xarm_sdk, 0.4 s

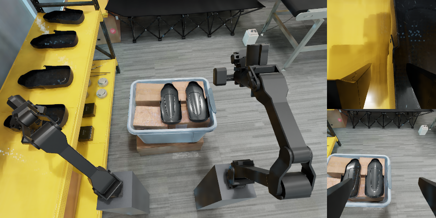R 348 -250 310, 76 -1 -65, 0 -100 1, 86. L 302 657 39, 7 46 -89, 100 -2 8, 46. Camera -125 36 860, 52 -1 -86, -7 -100 -3
right.set_servo_cartesian([348.0, -250.3, 310.5, 179.0, -49.5, 0.8])
right.set_gripper_position(850)
left.set_servo_cartesian([301.5, 656.6, 39.2, 175.2, -27.1, 91.2])
left.set_gripper_position(453)

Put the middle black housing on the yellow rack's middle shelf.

right.set_servo_cartesian([348.0, -250.3, 310.6, 179.0, -49.6, 0.8])
left.set_servo_cartesian([301.5, 654.5, 46.4, 175.1, -27.1, 91.2])
left.set_gripper_position(428)
